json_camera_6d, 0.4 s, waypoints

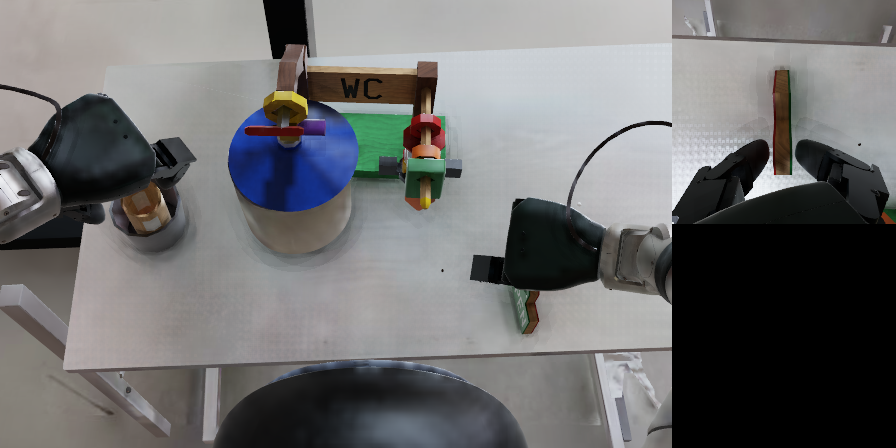R 193 46 796, 1 20 98, -100 7 0, 21, tips -14 71 131, -14 101 128, -50 44 61. L -187 -26 698, 4 44 90, 87 -45 18, 52, tips 31 54 123, 34 116 129, 53 42 46. Camera 766, -3 -46 -89
{"right": {"position": [0.193, 0.046, 0.796], "rotation": [0.072, 0.977, -0.199, -0.997, 0.072, -0.004], "gripper": 0.021, "thumb": [-0.014, 0.071, 0.131], "index": [-0.014, 0.101, 0.128], "middle": [-0.050, 0.044, 0.061]}, "left": {"position": [-0.187, -0.026, 0.698], "rotation": [-0.487, -0.776, 0.402, 0.872, -0.453, 0.183], "gripper": 0.052, "thumb": [0.031, 0.054, 0.123], "index": [0.034, 0.116, 0.129], "middle": [0.053, 0.042, 0.046]}}

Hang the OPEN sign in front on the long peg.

{"right": {"position": [0.195, 0.031, 0.720], "rotation": [-0.030, 0.983, -0.183, -0.999, -0.034, -0.019], "gripper": 0.028, "thumb": [-0.014, 0.071, 0.131], "index": [-0.014, 0.100, 0.128], "middle": [-0.050, 0.044, 0.061]}, "left": {"position": [-0.187, -0.026, 0.698], "rotation": [-0.486, -0.776, 0.402, 0.873, -0.452, 0.182], "gripper": 0.058, "thumb": [0.031, 0.055, 0.123], "index": [0.034, 0.115, 0.129], "middle": [0.053, 0.042, 0.046]}}
